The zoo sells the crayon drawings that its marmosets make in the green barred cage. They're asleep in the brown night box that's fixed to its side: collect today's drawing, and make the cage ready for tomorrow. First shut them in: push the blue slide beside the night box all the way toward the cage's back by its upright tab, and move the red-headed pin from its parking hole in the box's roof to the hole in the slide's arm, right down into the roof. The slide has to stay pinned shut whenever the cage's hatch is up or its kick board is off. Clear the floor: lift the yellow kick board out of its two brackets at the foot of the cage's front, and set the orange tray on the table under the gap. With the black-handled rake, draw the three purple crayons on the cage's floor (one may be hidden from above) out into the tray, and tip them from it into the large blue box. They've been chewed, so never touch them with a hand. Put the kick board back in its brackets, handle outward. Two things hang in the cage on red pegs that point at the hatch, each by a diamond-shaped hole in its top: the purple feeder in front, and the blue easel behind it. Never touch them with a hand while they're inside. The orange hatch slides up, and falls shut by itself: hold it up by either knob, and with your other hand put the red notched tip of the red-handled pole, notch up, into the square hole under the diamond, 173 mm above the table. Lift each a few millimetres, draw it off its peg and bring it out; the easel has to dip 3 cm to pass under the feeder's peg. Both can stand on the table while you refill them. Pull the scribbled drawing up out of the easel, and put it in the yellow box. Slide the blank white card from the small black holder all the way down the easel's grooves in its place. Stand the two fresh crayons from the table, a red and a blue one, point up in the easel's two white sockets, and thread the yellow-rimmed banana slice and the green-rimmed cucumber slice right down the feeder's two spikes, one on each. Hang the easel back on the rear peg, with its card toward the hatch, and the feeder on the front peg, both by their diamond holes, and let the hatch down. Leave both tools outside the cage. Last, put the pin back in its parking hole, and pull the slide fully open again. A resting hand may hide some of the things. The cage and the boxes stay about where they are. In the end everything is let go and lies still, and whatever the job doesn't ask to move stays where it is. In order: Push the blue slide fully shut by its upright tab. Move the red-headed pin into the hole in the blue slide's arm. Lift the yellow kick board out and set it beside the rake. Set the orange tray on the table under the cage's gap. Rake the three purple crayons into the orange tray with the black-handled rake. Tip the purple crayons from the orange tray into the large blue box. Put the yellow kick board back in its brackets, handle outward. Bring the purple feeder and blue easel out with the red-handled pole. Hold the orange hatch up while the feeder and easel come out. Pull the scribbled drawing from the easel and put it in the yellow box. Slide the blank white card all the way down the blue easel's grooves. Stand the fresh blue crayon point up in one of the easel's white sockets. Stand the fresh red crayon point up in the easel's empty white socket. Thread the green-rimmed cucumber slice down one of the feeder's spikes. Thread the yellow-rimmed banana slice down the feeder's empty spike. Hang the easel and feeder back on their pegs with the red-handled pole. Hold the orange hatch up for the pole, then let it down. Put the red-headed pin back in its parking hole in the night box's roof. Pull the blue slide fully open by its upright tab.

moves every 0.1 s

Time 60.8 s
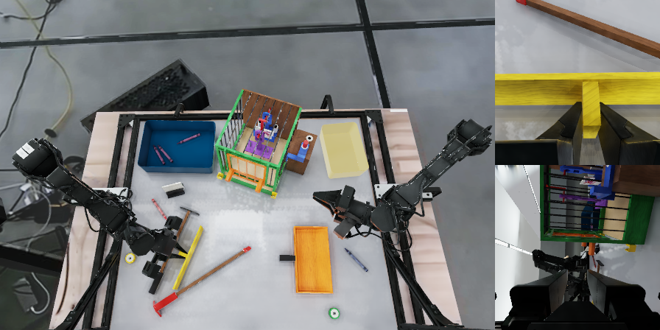C567 R542710316412515544518598501026 L446751282571565473464501407010

L517470516500484500490
L532470530500469499490
L542477541499459499490
L543485544499458499490
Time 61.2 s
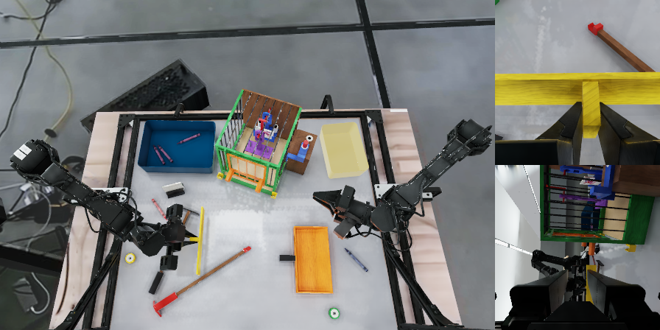C567 R542710316412515544518598501026 L458741293576565504505501400010

L543493544499457500490
L544497544500457499490
L543500543500457499490
L543500543499457499490
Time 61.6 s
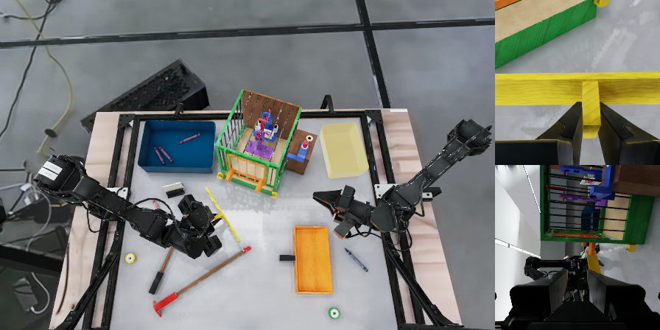C567 R542710316412515544518598501026 L476741311561564547560502420010

L542496543499457499490
L541494543499458499490
L532495538500470500490
L524497532500480500490
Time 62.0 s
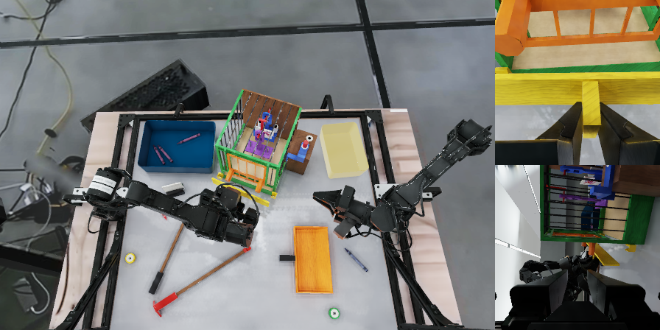C567 R542710316412515544518598501026 L490740327531564570591501459010

L516500525500492500490
L510500522
L505500512
L502499503
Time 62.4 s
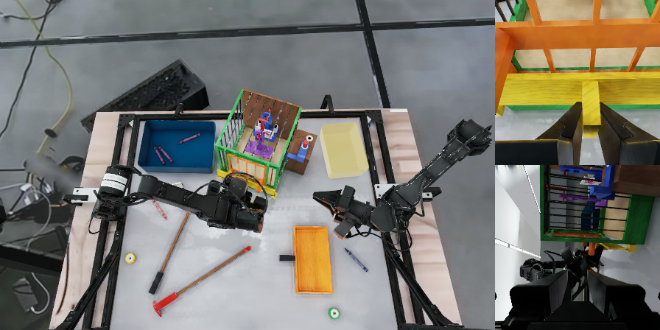C567 R542710316412515544518598501026 L494741334528564572593502463010

hold
hold
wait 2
L502500502
L502501503
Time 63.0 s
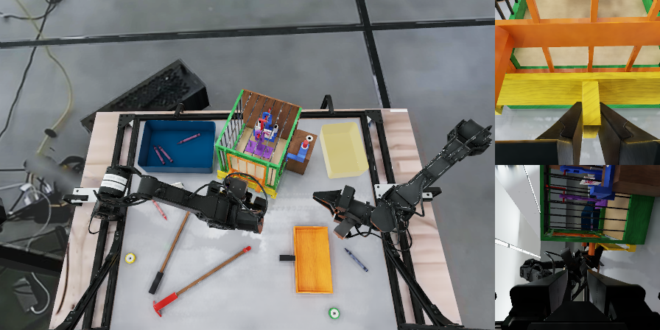C567 R542710316412515544518598501026 L494740334528564572593501463010

L501501504
L501504502
L500506501
L500506501
